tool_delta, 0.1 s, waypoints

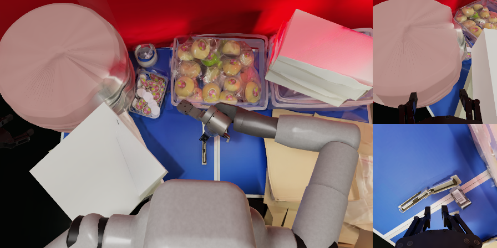R 79 1070 186, -3 100 1, 58 1 81, 19. L -487 823 170, 45 59 67, 84 -3 -54, 72. Camera 1162, 0 98 21, 100 0 0

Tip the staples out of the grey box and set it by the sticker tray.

R498504502501499495529
